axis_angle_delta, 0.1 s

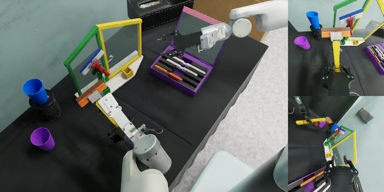R 530 -77 202, 69 67 -27, 61 -34 72, 40. L 484 218 122, 70 -22 -68, -17 -98 14, 22. Camera 213 419 840, 33 -40 -86, -78 -63 0

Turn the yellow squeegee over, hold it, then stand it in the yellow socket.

right position: 0.6 1.1 0.3; rotation: -0.43 -0.79 0.44 9.2; gripper: 4.0
left position: 0.8 -2.0 1.3; rotation: -0.51 -0.79 0.36 9.8; gripper: 0.0
